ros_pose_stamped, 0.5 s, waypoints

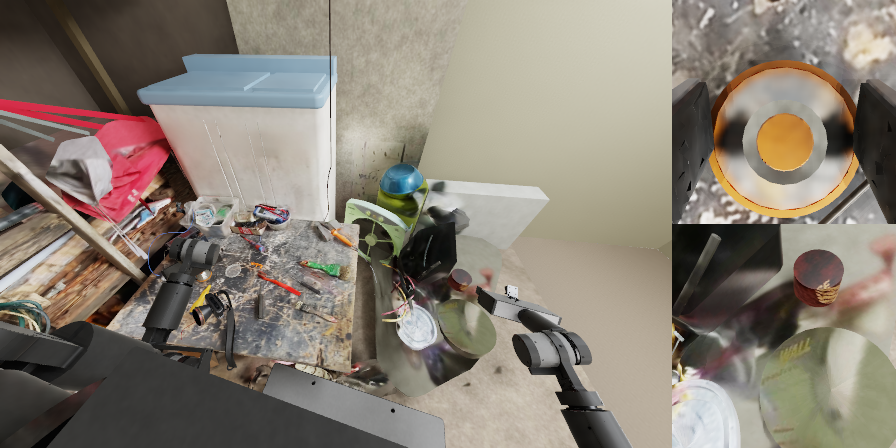R 628 -392 73, 75 1 -66, -3 -100 -4, 86. L 454 629 37, 23 40 -89, 86 -50 0, 46. Base. Head 16 44. Camera 147 21 745, 69 19 -70, 27 -96 0
right_pose: {position: {x: 0.6277, y: -0.3924, z: 0.0731}, orientation: {x: -0.912, y: 0.021, z: -0.410, w: 0.012}}
right_gripper: {position: 0.0860}
left_pose: {position: {x: 0.4544, y: 0.6288, z: 0.0373}, orientation: {x: -0.841, y: -0.485, z: -0.207, w: 0.119}}
left_gripper: {position: 0.0459}
base: {forward: 0.0000, left: 0.0000, turn_left: 0.000}
head: {pan: 0.277, tilt: 0.765}

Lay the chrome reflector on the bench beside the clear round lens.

left_pose: {position: {x: 0.4627, y: 0.6282, z: 0.0199}, orientation: {x: -0.841, y: -0.483, z: -0.212, w: 0.118}}
left_gripper: {position: 0.0721}
base: {forward: 0.0000, left: 0.0000, turn_left: -0.001}
head: {pan: 0.276, tilt: 0.765}
